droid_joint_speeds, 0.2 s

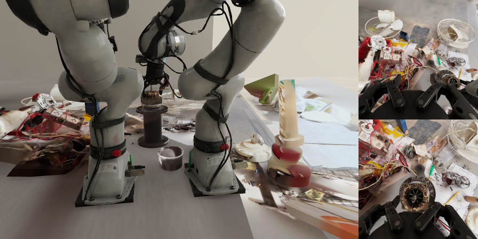R joints 25 -45 10 -169 7 145 5, 319 21 241, 32 14 -94, 40 -92 0, 89. L joints 4 -64 8 -159 3 123 6, 348 238 403, 49 -2 -87, 3 -100 3, 89. Camera -756 40 447, 95 -13 -29, -14 -99 0

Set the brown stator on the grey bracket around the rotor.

[-0.02, -0.33, -0.03, 0.21, -0.02, -0.54, -0.02, 0.00, 0.00, 0.00, 0.00, 0.00, 0.00, 0.00, 0.00, 0.01]
